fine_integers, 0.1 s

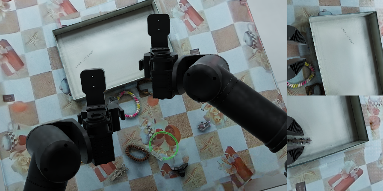R 502 -71 21, 46 -8 -88, -18 -98 0, 20. L 406 96 58, 47 -7 -88, -15 -99 -1, 28. Camera 196 48 1018, 21 -5 -98, -26 -97 0
50161,-7142,2121,29950,-2697,7400,1993,40624,9648,5769,30101,-2330,7525,2773

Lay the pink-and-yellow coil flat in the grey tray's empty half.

50112,-7019,3178,29931,-2649,7393,1969,40560,8609,6282,29883,-2348,7580,2754
